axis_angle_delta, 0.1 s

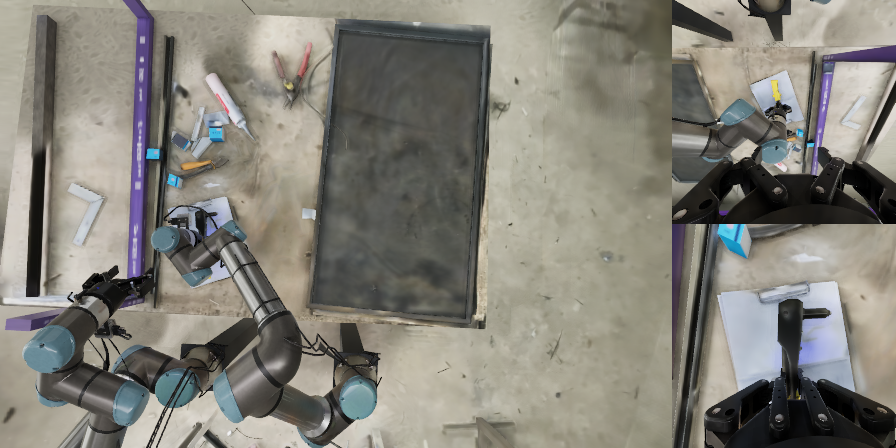R 455 301 44, 0 0 -100, 16 -99 0, 19. L 368 337 423, 47 0 -88, 1 100 1, 88. Camera 432 -188 1393, 8 0 -100, 5 -100 0

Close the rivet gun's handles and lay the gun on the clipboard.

right position: 0.0 -0.1 -0.6; rotation: -0.68 0.73 0.07 0.2; gripper: 0.0
